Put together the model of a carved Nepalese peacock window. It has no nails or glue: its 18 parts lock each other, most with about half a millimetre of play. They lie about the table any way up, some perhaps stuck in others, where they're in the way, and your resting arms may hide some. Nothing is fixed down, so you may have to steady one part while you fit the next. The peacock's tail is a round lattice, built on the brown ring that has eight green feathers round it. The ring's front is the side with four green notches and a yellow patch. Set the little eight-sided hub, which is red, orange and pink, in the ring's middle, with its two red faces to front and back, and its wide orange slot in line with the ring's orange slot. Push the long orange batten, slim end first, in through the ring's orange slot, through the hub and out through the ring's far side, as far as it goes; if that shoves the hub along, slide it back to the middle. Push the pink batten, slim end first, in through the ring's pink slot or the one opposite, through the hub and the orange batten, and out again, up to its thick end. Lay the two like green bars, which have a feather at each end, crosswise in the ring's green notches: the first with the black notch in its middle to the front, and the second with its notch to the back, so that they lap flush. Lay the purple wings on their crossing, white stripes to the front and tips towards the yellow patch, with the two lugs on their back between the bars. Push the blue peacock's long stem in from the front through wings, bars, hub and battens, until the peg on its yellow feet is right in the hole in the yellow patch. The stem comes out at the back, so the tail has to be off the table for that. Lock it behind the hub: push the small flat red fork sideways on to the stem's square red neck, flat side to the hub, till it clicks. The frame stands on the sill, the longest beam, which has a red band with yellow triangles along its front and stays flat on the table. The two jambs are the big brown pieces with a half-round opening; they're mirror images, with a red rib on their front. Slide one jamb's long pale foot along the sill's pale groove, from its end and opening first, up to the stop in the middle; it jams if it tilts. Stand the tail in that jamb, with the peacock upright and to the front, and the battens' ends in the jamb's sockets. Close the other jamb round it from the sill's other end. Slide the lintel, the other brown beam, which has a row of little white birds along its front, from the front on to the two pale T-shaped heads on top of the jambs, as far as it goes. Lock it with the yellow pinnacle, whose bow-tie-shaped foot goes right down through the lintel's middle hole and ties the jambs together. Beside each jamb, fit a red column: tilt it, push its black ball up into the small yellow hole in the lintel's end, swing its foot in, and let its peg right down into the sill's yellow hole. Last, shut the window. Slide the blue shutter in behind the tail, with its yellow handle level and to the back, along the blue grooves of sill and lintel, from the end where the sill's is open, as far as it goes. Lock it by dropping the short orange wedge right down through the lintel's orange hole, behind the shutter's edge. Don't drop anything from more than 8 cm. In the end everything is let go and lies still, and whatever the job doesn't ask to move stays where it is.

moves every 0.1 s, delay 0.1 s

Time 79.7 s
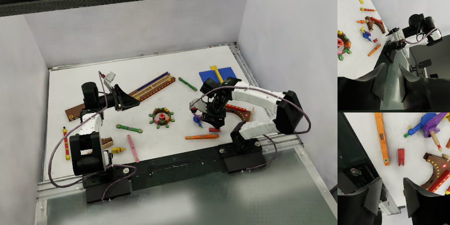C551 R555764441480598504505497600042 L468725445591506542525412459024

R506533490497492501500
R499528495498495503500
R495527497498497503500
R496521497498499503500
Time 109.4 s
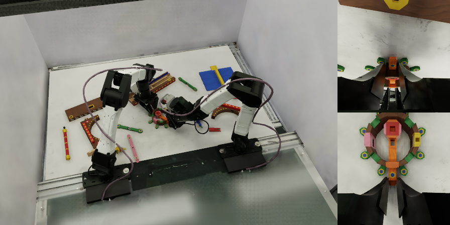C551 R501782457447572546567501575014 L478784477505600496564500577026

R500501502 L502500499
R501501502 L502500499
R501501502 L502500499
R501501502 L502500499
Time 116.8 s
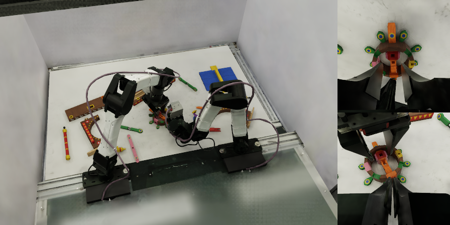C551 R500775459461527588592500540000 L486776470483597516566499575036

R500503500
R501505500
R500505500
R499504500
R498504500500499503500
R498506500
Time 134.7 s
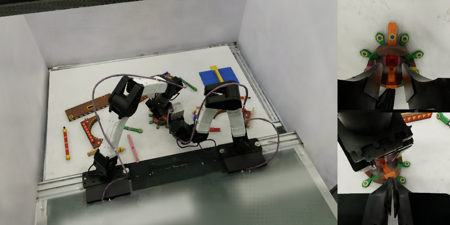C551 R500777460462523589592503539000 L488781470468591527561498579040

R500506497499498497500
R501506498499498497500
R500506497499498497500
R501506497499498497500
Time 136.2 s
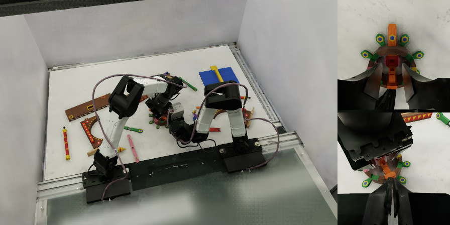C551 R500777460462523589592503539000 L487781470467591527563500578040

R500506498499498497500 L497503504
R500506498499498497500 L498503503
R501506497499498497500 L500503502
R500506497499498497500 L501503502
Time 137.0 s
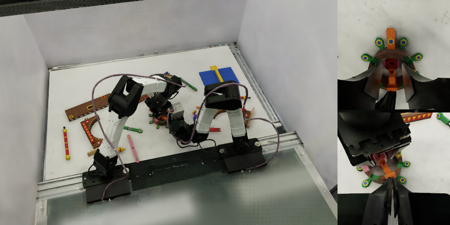C551 R500777460462523589592503539000 L486781471468591527565500576040

R501506498498498497500 L500502497
R501506498499498497500 L500501498
R501506497499498497500
R500506497499498497500
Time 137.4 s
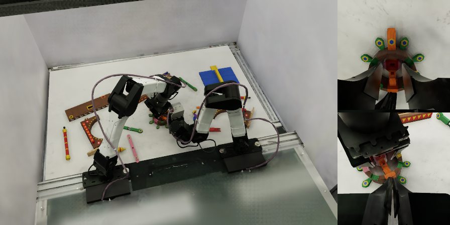C551 R500777460462523589592503539000 L486782471468591527565500576040

R500506497499498497500
R501506498499498497500 L500499499500500500495
R501506498499498497500 L499499499500500500495
R500506497499498497500 L500499500500500500495
R501506497498498497500 L500499500500500500495
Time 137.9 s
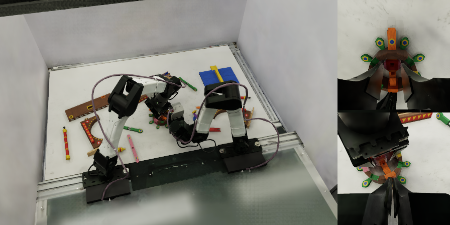C551 R500777460462523589592503539000 L486782470468591526565500576035

R500506497498498497500 L501498501500500500495
R501506497499498497500 L501498501500500500495
R501506497499498497500 L501498501500500500495
R501506498499498497500 L500498501500500500495
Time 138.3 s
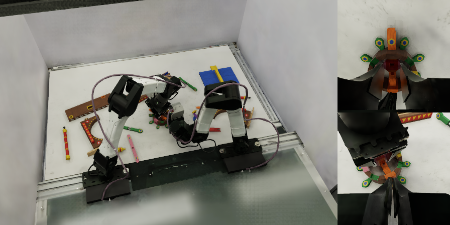C551 R500777460462523589592503539000 L486782471469591527565500576030

R501506497499498497500 L500498501500500500495
R500506497499498497500 L500498501500500500508
R500506497499498497500 L501498501
R501506497499498497500 L500499501
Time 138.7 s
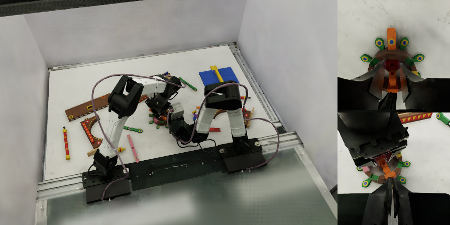C551 R500777460462523589592503539000 L486782471469591527565500576030

R501506497499498497500 L500498501
R500506497499498497500 L501499501
R501506497499498497500 L500499501
R501506498499498497500
R501506498499498497500
R501506497499498497500
R500506497498498497500
R501506497498498497500
R501506498499498497500
R501506497499498497500
R501506497499498497500 L501499500500500499500
R501506497498498497500 L501499500499500498500
R500506497499498497500 L502499500498500497500
R501506497499498497500 L502499500497500496500
R501506497499498497500 L502499499497500496500
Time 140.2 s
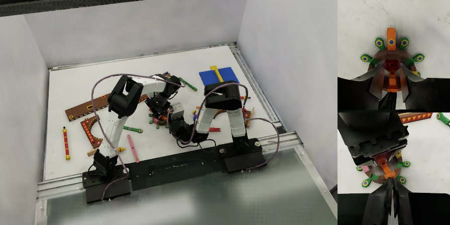C551 R500777460462523589592503539000 L486782471470592525564500576030

R501506497499498497500 L502500499496500495500
R501506497498498497500 L503500499496500495500
R501506497498498497500 L503499498496500495500
R501506497499498497500 L505499498496500495500
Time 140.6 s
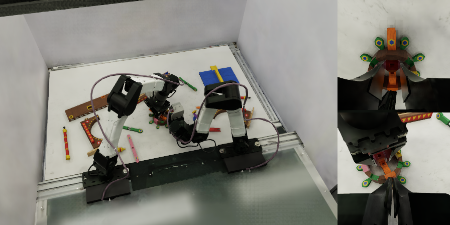C551 R500777460462523589592503539000 L486782471474594521564501577030

R501506497499498497500 L505500497496501495500
R501506497499498497500 L506500496496501495500
R501506497498498497500 L507501495496501494500
R501506497498498497500 L508501494496500494500
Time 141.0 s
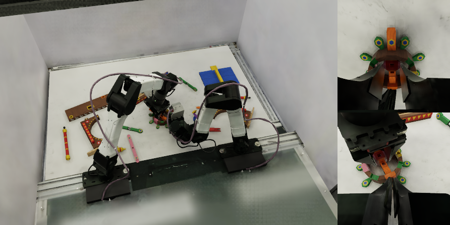C551 R500777460462523589592503539000 L486782470476595519564501577030

R501506497498498497500 L509501493495500494500
R501506497499498497500 L510501493495501493500
R501506497499498497500 L511500492494501493500
R501506497499498497500 L511500492494501492500
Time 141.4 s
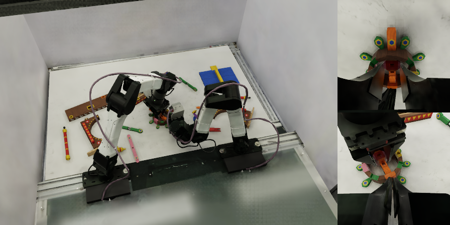C551 R500777460462523589592503539000 L487782470479596517564501577030

R501506497499498497500 L512501491494501492500
R501506497498498497500 L513501490494501492500
R501506497498498497500 L513501489494501491500
R501506497499498497500 L513500490493501491500
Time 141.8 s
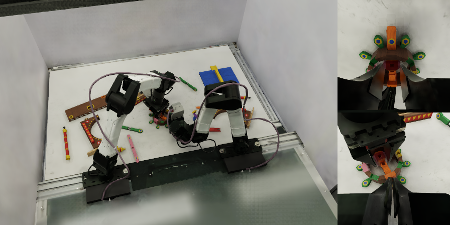C551 R500777460462523589592503539000 L487782470482597514564501577030

R501506497499498497500 L514501489493501491500
R501506497499498497500 L513500489494501492500
R501506497499498497500 L513500490495501493500
R501506497499498497500 L512500491496502494500
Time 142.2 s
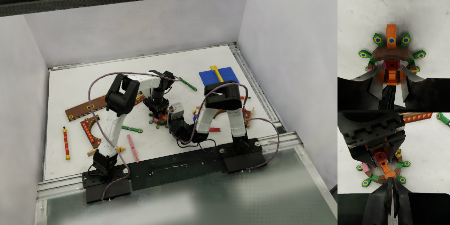C551 R500777460462523589592503539000 L488782469485598511564500577030

R501506497499498497500 L512500491496501495500
R501506497499498497500 L511500491496501495500
R501506497499498497500 L511500492496501495500
R501506497499498497500 L509500493497501496500
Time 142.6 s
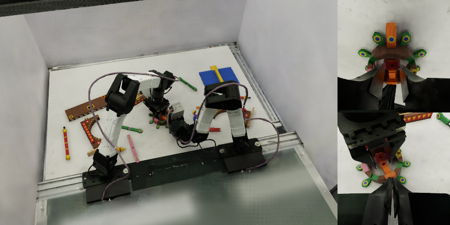C551 R500777460462523589592503539000 L488782469487599510564500577030

R501506497498498497500 L507500494497501497500
R501506497498498497500 L505500496
R501506497499498497500 L503500497
R501506497499498497500 L502500498
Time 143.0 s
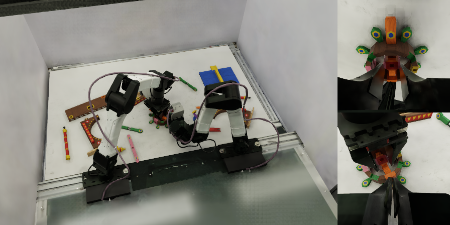C551 R500777460462523589592503539000 L490782468490599508564500577030

R501506497499498497500
R501506497498498497500
R501506497498498497500
R501506497499498497500 L501500499500500500500
R501506497499498497500 L501501499
R501506497499498497500 L502501499499500499500
R501506497498498497500 L502501498499500498500
R501506497499498497500 L502501498498500497500
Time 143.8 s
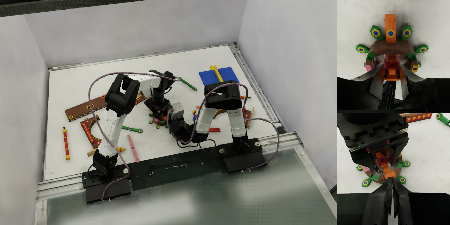C551 R500777460462523589592503539000 L490782467491599507564501577030

R501506497499498497500 L502501498498500497500
R501506497499498497500 L502501498498500497500
R501506497499498497500 L502501499
R501506497498498497500 L502501499
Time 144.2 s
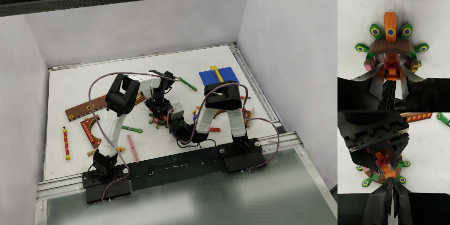C551 R500777460462523589592503539000 L491782467491599506564501577030

R501506497498498497500 L502501499
R501506497499498497500 L502501499
R501506497499498497500 L502501499
R501506497499498497500 L502501499
R501506497498498497500 L501501499
R501506497498498497500
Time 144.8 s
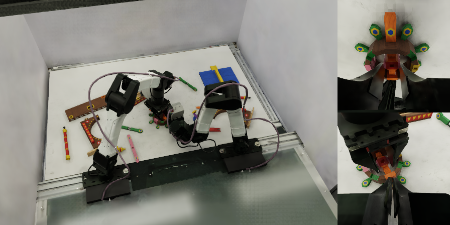C551 R500777460462523589592503539000 L491782467493600505564500577030

R501506497499498497500
R501506497499498497500
R501506497499498497500
R501506497498498497500
R501506497499498497500 L500500499500500500514
R501506497499498497500 L500499499500500500511
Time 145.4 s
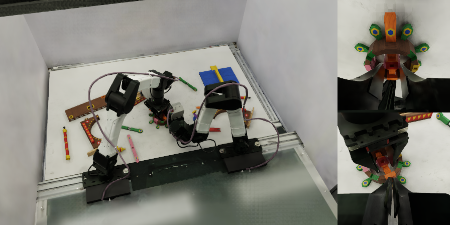C551 R500777460462523589592503539000 L491782467494600505564500577031

R501506497499498497500 L497500500501500502508
R501506497499498497500 L495500502502500503500
R501506497499498497500 L495500503502500503500
R501506497499499497500 L495500502502500503500
R501506497499499497500 L495500502502500503500
R501506497499498497500 L495500503502500503500
R501506497499498497500 L495500503502500503500
R501506497499499497500 L495500502502500503500
R501506497499499497500 L495500503502500503500
R501506497499499497500 L496500502502500503500
R501506497499499497500 L496500502
R501506497499498497500 L496500502
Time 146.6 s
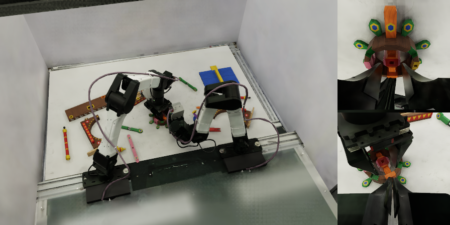C551 R500777460462523589592503539000 L492782466495600504564500576040

R501506497499499497500 L497500502
R501506497499499497500 L497500502
R501506497499499497500 L497500502
R501506497499499497500 L498500501
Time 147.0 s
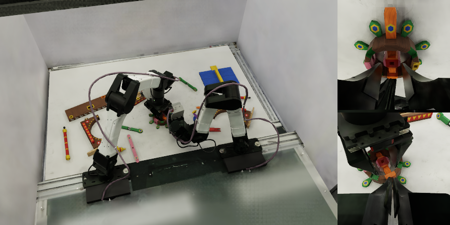C551 R500777460462523589592503539000 L491782466494600505565500576040

R501506497499499497500
R501506497499498497500
R501506497499499497500
R501499498499499499500 L499489500
R500492499500500500500 L499478499
R503485492 L501461499501500499500
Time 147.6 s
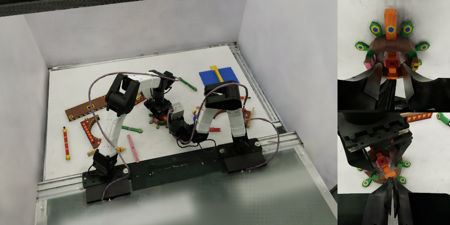C551 R500777460462524589592503539000 L491782466493600504565501576040

R506478485 L503444500503500498500
R507473475498494499540 L508424497507501496500
R505468469496488499540 L510413492510502494500
R500470468492482499540 L511409481512503494500
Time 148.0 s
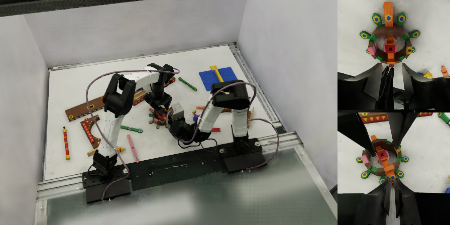C551 R503776455459530586590496544021 L492768467496599509565496576040

R495475470489477498513 L511409474512503494500
R496485469487474496509 L507414466513503494500
R498491467487472494500 L505418462513503494500
R498490471490475496500 L499426455512503494500
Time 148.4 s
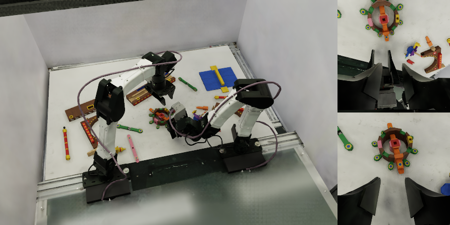C551 R504773445442547567574497567049 L497739459505597525569478569040

R497486477493480499500 L496428452512503493500
R495484487497488503500 L491437445512504493500
R492482494499494506500 L487444440512504493500
R489480500501499508500 L481463433510506495500
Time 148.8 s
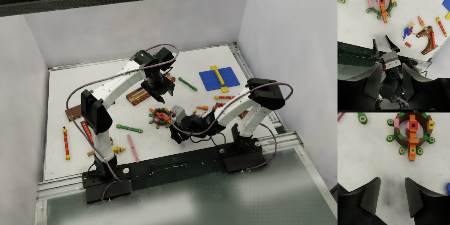C551 R507776438436558551561497579049 L496717442516591538571463559040

R487477504503501510500 L475484428508506499500
R486475506503502512500 L472521435504506506500
R485473506504503512500 L474544444502506511500
R485474506503503512500 L476565461501504515500
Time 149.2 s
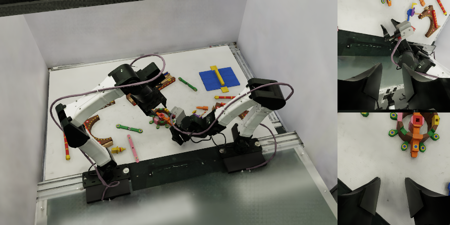C551 R507776437436559549559497581049 L489714420522588542577458548040

R487477506503503511500 L480573472501503517500
R489482505503503509500 L482575482503502517500
R491488504502503506500 L485573487504502515500
R494492503501502504500 L483572491505502515500
